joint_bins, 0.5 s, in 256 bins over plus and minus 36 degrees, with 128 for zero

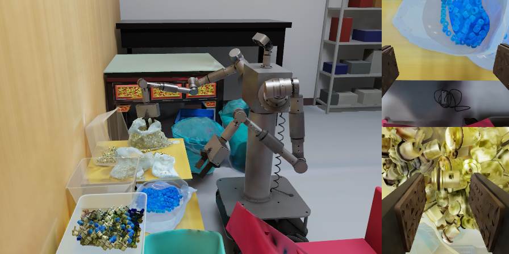R joints 150 -77 -92 -45 38 109 -54, 597 -354 126, -13 5 -99, 90 -41 -14, 33. L joints 93 112 -87 -137 8 95 -13, 372 454 210, 58 3 -81, 3 -100 -1, 78. Camera 552 1775 902, -10 -93 -34, -99 10 0

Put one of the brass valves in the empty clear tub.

140 144 129 113 139 157 134 99 128 128 128 128 128 128 128 255
